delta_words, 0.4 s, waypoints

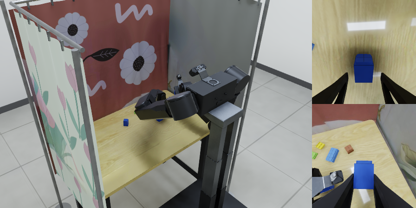R 155 1086 1728, -24 70 67, 94 0 34, 31. L 25 1226 1652, 0 100 -1, 67 0 -75, 55. Camera 1269, 0 56 83, 100 0 0

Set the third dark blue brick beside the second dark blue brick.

R right 0 close 31 L down 10 away 2 tipaway 0 open 1
